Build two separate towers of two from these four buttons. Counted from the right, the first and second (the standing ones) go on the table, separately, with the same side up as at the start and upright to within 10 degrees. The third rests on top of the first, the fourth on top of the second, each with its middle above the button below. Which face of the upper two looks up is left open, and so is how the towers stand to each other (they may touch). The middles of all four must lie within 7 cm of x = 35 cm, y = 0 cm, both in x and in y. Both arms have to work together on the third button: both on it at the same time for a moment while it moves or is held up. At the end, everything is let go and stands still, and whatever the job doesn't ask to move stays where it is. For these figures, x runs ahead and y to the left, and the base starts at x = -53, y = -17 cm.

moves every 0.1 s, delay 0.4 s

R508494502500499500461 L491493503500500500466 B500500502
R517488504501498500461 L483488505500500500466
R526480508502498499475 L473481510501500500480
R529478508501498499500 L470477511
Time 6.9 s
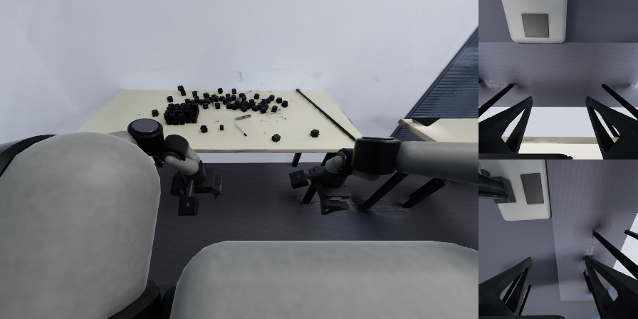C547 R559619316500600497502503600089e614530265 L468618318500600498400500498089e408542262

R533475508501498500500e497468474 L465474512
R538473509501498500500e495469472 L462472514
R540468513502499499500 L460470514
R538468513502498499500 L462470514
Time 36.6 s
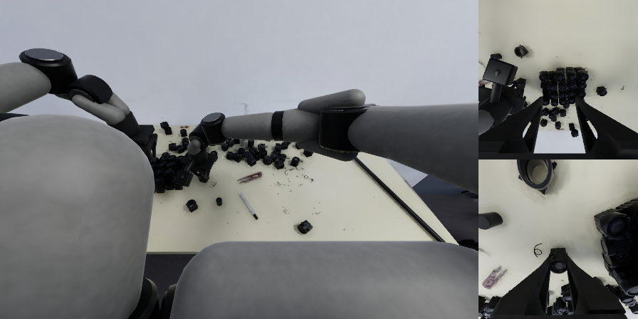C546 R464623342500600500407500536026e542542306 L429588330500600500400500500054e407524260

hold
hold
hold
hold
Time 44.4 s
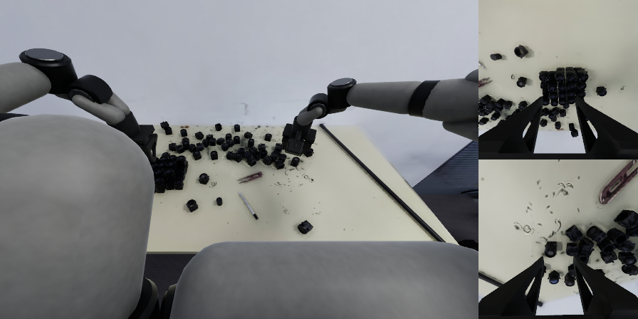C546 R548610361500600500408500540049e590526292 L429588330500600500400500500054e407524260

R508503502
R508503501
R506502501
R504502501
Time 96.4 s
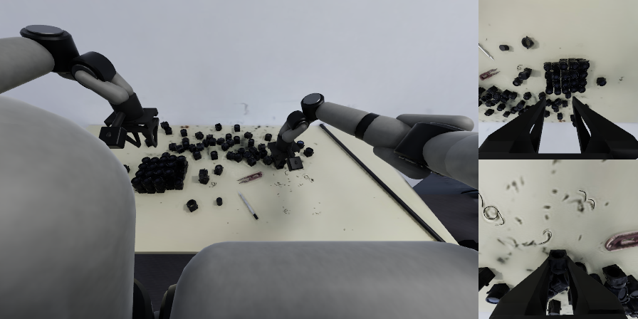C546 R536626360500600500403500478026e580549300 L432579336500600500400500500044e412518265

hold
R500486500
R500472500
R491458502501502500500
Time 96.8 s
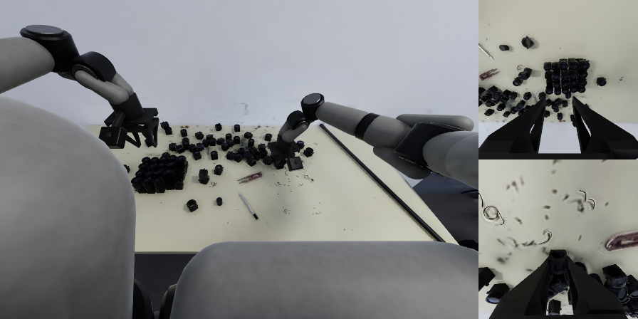C546 R536626360500600500402500478026e581548300 L432579336500600500400500500044e412518265

R480452503502503499500
R478467502502502499500
R481484502501501500500
R485496498500502500500
R485497498
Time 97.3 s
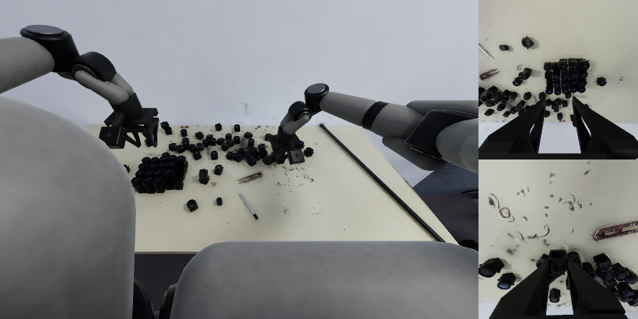C546 R535615359500600499402499481026e581542300 L432579336500600500400500500044e412518265

R485494500500502500500
R485493500
R486495499
R487498499500502499500
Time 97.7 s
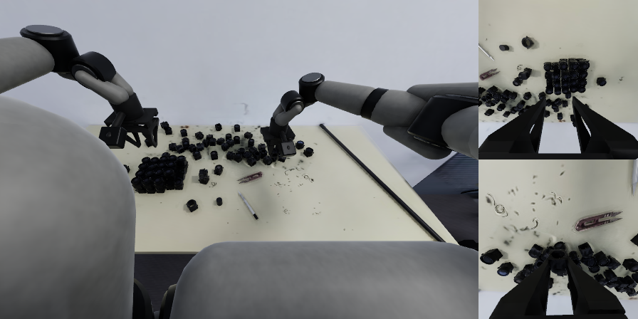C546 R528609360500600500401500483026e579537301 L432579336500600500400500500044e412518265

R484498499
R483497499500502500500
R484496500
R491497500
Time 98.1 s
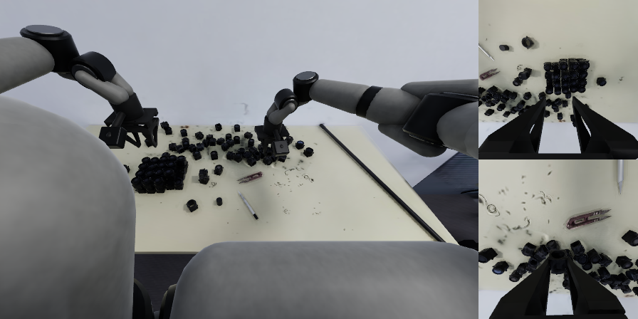C546 R522608360499600500401499485026e577536302 L432579336500600500400500500044e412518265

R490498500500502499500
R488498500
R484497499500502500500
R483497498
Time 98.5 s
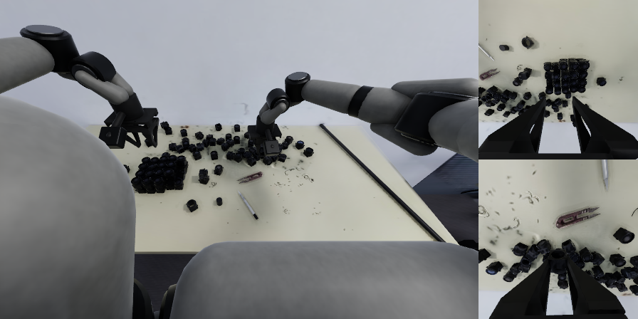C546 R516607359499600500401499487026e574536303 L432579336500600500400500500044e412518265

R487497499500502499500
R486497498
R485497499500502500500
R485498499500503500500
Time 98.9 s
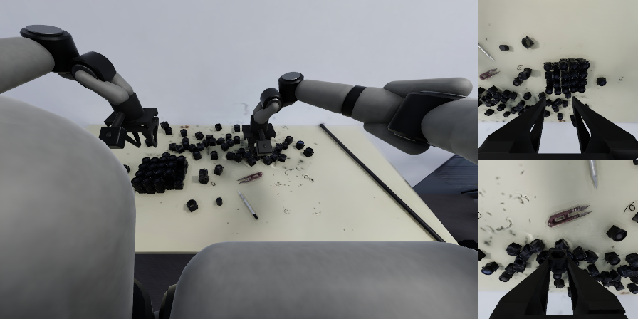C546 R512607359499600500401499490026e571536304 L432579336500600500400500500044e412518265

R485498499e488493502
R489498499e490492502
R488496500500502500500
R486496500500504500500
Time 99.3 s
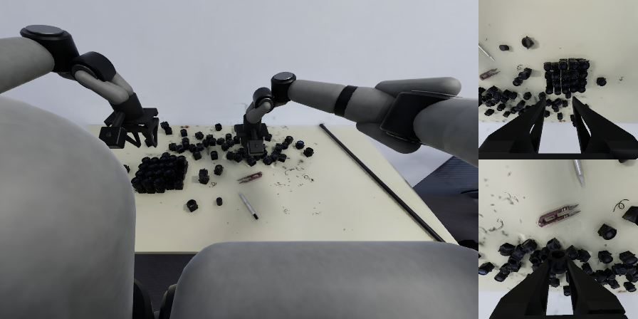C546 R506606359499600501400499492026e568536305 L432579336500600500400500500044e412518265

R484496499500503500500
R485496499
R487497500500503500500
R486498500500504500500
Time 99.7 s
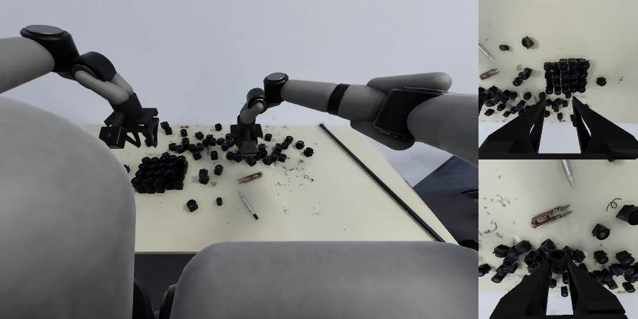C546 R502607359500600500400500495026e565535305 L432579336500600500400500500044e412518265

R485498498499503500500e487493501
R488498498e488492501
R488496500500502500500
R486496500500504500500
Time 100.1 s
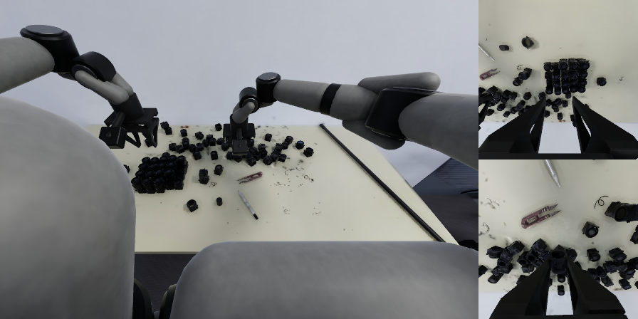C546 R496606359500600501400500499026e562535306 L432579336500600500400500500044e412518265

R484497499500503500500
R484498498500503499500
R486498499500504499500
R488499498500503500500
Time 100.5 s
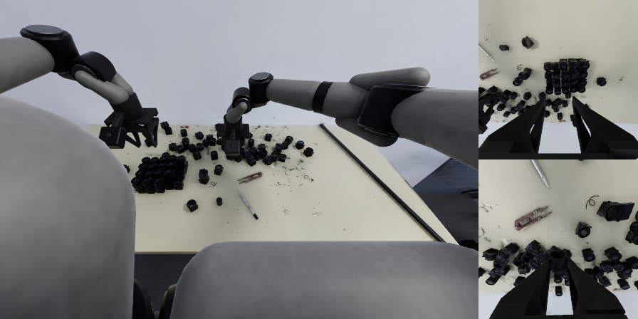C546 R491606358500600500400500502026e558534306 L432579336500600500400500500044e412518265

R494499498
R494499499499502500500e492493499
R492500499499503500500e489493499
R489499499500503500500
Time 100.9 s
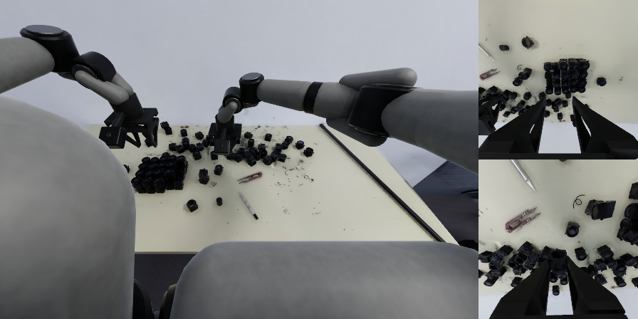C546 R485605358500600501400500506026e554534307 L432579336500600500400500500044e412518265

R490498498
R493500499500502500500
R495501500500503499500
R494502499
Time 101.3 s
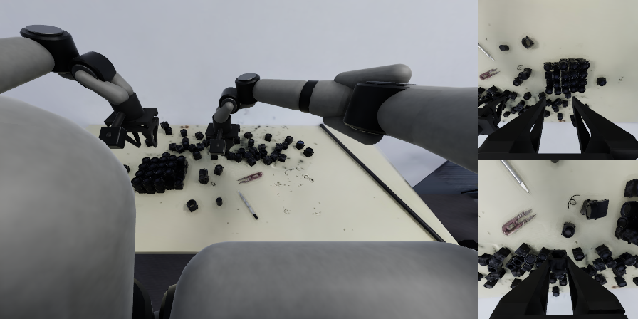C546 R483605358500600500400500510026e551533306 L432579336500600500400500500044e412518265

R494502498500502500500
R496501498
R498503498
R498504498e495497499
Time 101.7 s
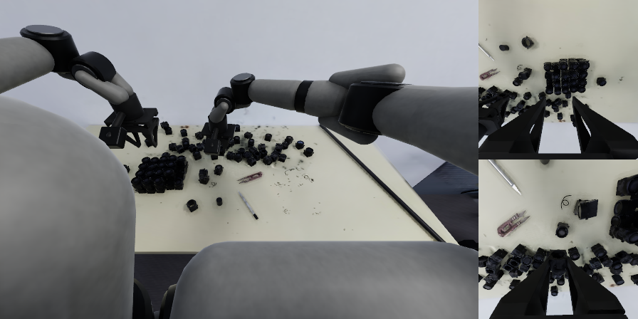C546 R480605358499600500401499512026e549533307 L432579336500600500400500500044e412518265

R497505498e494497499
R497503499
R497501499
R497503499
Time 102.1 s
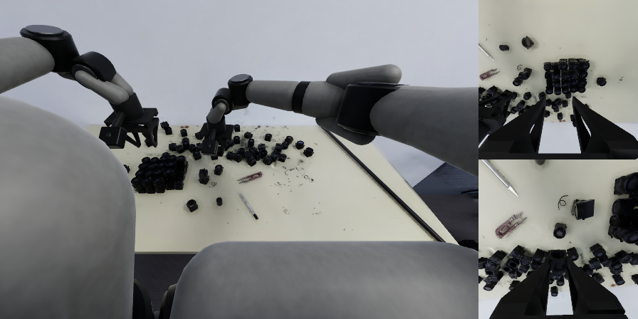C546 R479606358500600500401500514026e548533306 L432579336500600500400500500044e412518265

R498503499
R497504499
R498505499
R499503499
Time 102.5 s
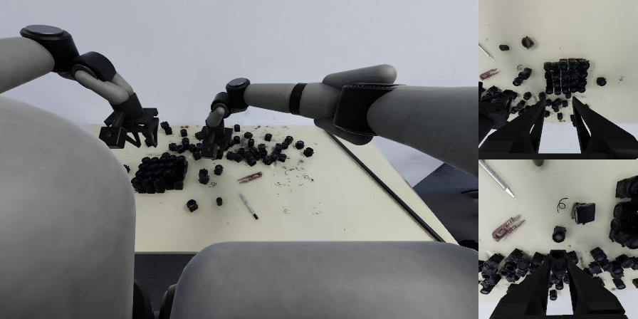C546 R478608357500600500401500513026e547533306 L432579336500600500400500500044e412518265

hold
hold
hold
R500504498
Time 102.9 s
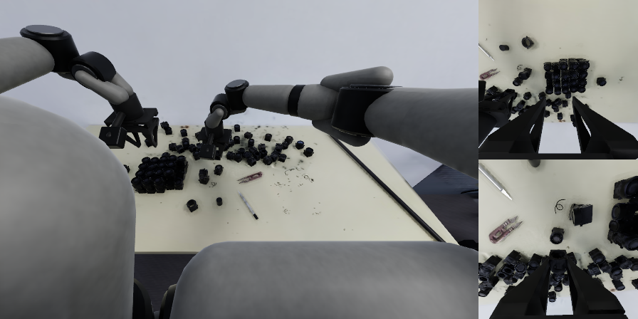C546 R477609356499600500401499514026e546534306 L432579336500600500400500500044e412518265

R499507496
R500507495
R499504496
R499504496
R501505497
R501506496
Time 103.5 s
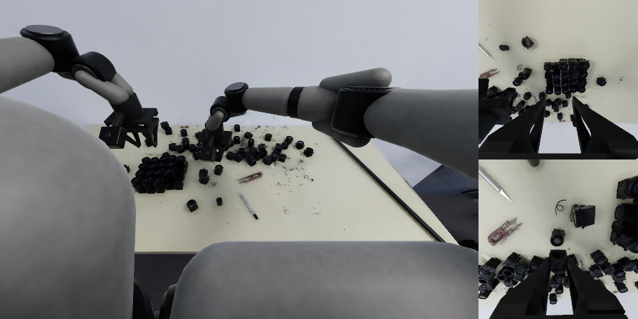C546 R477611356500600500401500514025e546534306 L432579336500600500400500500044e412518265

R501504497
R500504498
R500505498
R500505498
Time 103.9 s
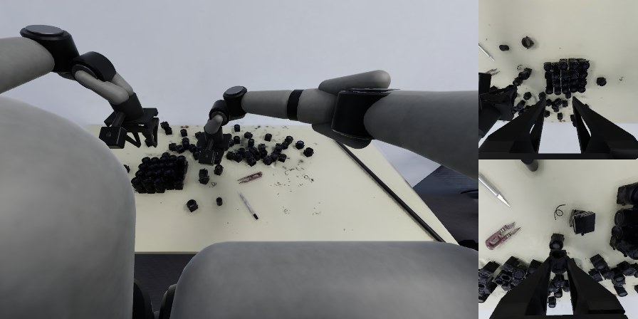C546 R476613354499600500401499514025e547535306 L432579336500600500400500500044e412518265

R500505498
R500505498
R500505499
R499505499
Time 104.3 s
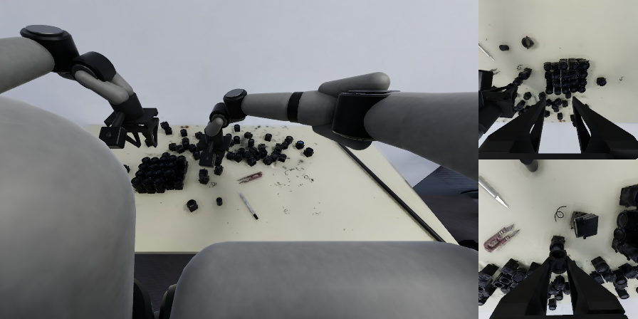C546 R477615353499600500401499514025e547536306 L432579336500600500400500500044e412518265

R500505499
R500505499
R500506500
R500504500
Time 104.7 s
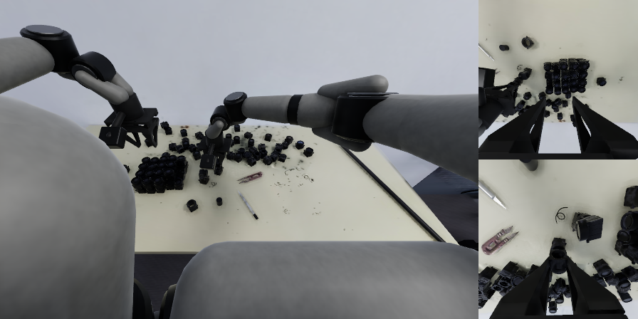C546 R477616353499600500401499514025e547537306 L432579336500600500400500500044e412518265

R500502499
hold
hold
hold
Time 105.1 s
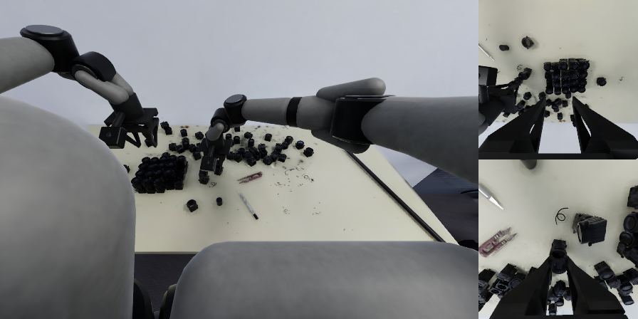C546 R477618353499600500401499514025e547538306 L432579336500600500400500500044e412518265

R500500500500501500519
R500500500500501500519
R500500500500500500512
hold
hold
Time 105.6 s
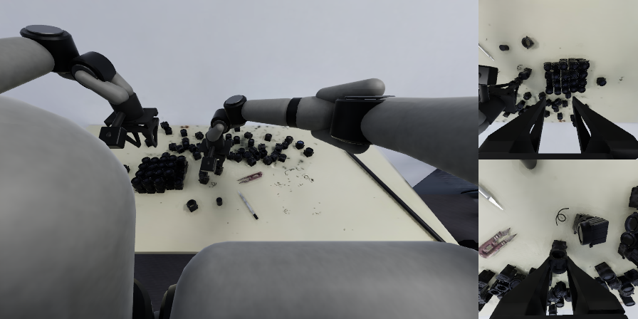C546 R477619353500600500401500514029e547538306 L432579336500600500400500500044e412518265

hold
hold
R500490500
R500480500
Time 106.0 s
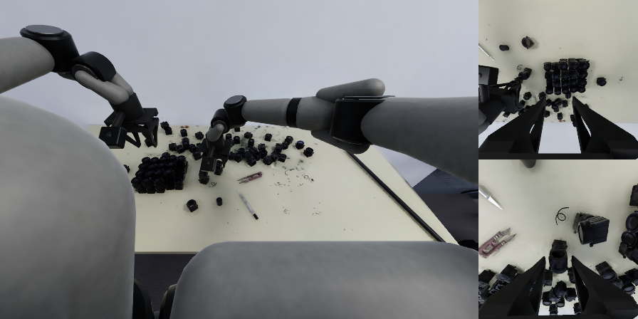C546 R477619353500600500401500515043e547537306 L432579336500600500400500500044e412518265

R501464501
R504455505
R509452511
R513455513
R514465512
R512473510
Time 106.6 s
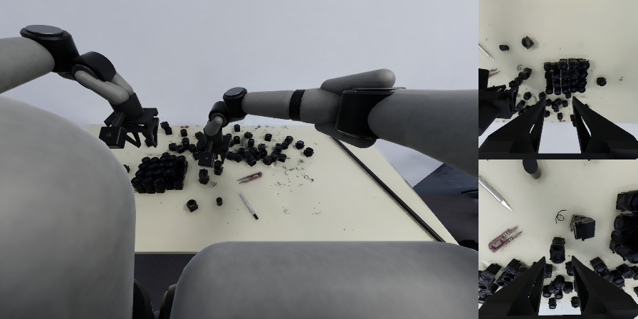C546 R477610352499600500401499514043e549533306 L432579336500600500400500500044e412518265

R507487505
R504495503e497494499
R502499501e497495499
R501498501
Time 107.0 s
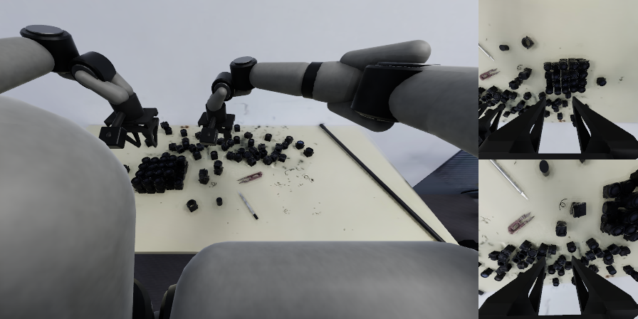C546 R480594357499600500401499514043e551526305 L432579336500600500400500500044e412518265

R500498500
hold
hold
hold
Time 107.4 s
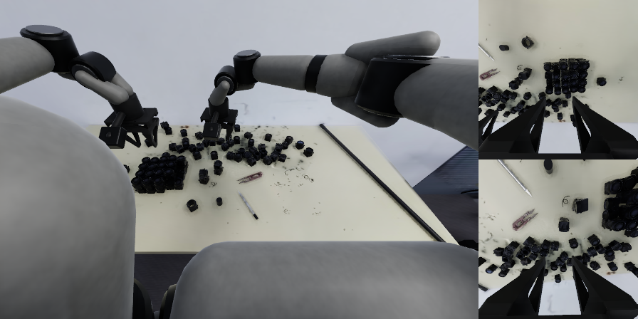C546 R482592358500600501401500515043e551524305 L432579336500600500400500500044e412518265

hold
hold
hold
hold
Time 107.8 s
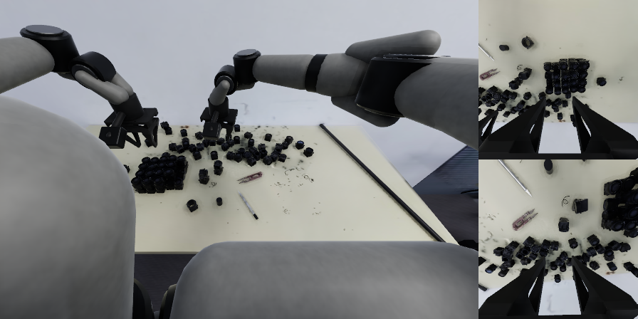C546 R482591358500600500401500515043e551524305 L432579336500600500400500500044e412518265

hold
hold
hold
hold
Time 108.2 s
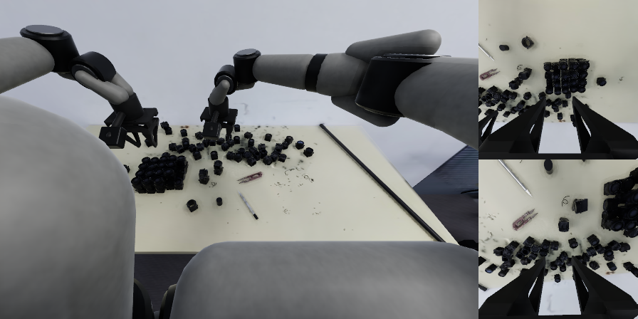C546 R482591358500600500401500515043e551524305 L432579336500600500400500500044e412518265

hold
hold
hold
hold
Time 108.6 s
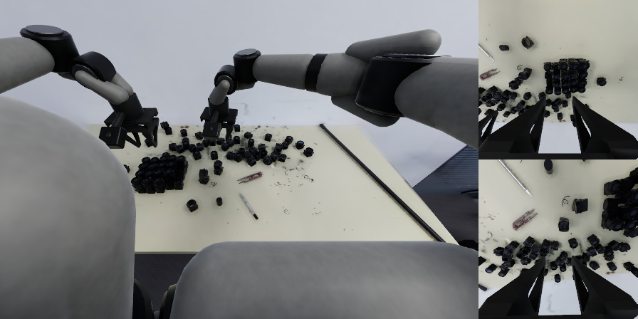C546 R482591358500600500401500515043e551524305 L432579336500600500400500500044e412518265

hold
hold
hold
hold
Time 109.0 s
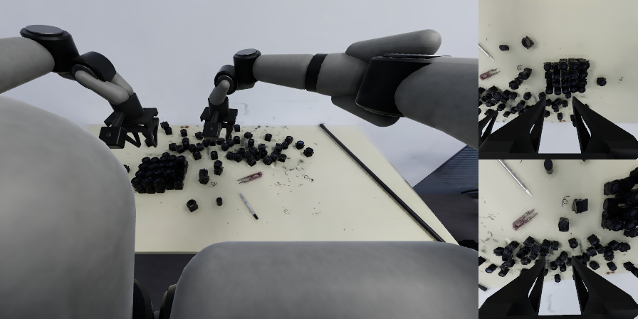C546 R482591358500600500401500515043e551524305 L432579336500600500400500500044e412518265

done
